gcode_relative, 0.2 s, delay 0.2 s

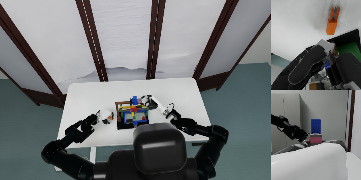R 431 -8 280, -3 98 20, 100 3 0, 23, tips -18 140 185, -14 180 189, -25 143 149, -46 148 144, -68 151 138. L 407 212 56, -20 -46 -87, 89 -46 5, 34, tips 44 115 189, 44 187 194, 49 130 149, 69 134 140, 89 138 129. Camera -104 41 1182, 57 -2 -82, -4 -100 -1

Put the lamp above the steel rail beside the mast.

T1 G91 G1 X0.0 Y0.0 Z0.0 A0.0 B0.0 C0.0 S0.0
T2 G91 G1 X11.7 Y3.2 Z-0.1 A4.3 B-1.4 C0.1 S40.4
